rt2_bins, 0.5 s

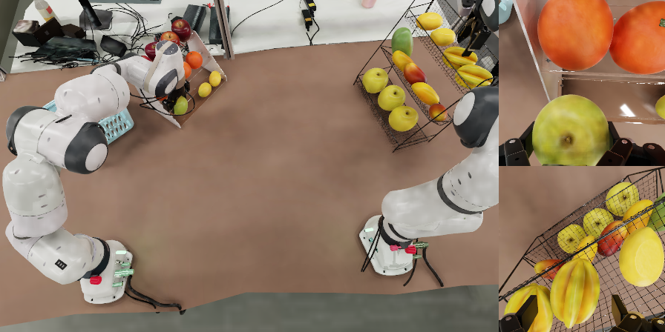R 513 -776 441, -8 -7 -99, 94 -33 -5, 84. L 605 242 126, 7 15 -99, 77 -63 -4, 79. Camera -160 -21 1158, 40 -2 -92, -9 -100 -2

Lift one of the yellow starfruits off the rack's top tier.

0 129 127 128 128 128 128 17 131 130 114 128 128 128 143
